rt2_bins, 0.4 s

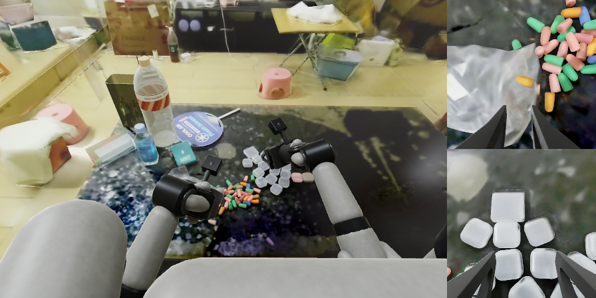R 575 -102 57, 60 35 -72, 49 -87 -1, 56. L 398 101 58, 49 -18 -85, -38 -92 -3, 23. Base. Camera 64 59 611, 70 0 -72, 0 -100 0

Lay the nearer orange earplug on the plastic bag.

0 136 147 129 130 126 127 95 115 114 124 125 132 124 190 128 128 128
